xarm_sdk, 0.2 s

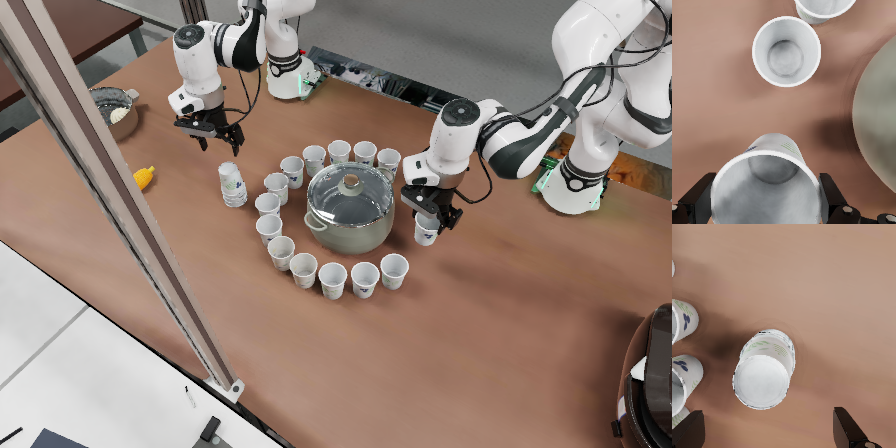R 521 -358 194, -1 -1 -100, 33 -94 1, 89. L 435 243 186, -2 -3 -100, -18 -98 3, 72. Camera 1142 422 1090, -51 -33 -80, -53 85 -1
right.set_servo_cartesian([520.7, -358.2, 193.7, 179.3, 0.7, 19.3])
right.set_gripper_position(848)
left.set_servo_cartesian([434.6, 243.3, 185.7, 178.2, 0.7, -10.6])
left.set_gripper_position(682)

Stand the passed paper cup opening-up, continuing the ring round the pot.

right.set_servo_cartesian([520.5, -346.8, 168.0, 180.0, 0.1, 20.5])
right.set_gripper_position(850)
left.set_servo_cartesian([457.3, 236.5, 173.7, 180.3, -0.1, -9.6])
left.set_gripper_position(302)
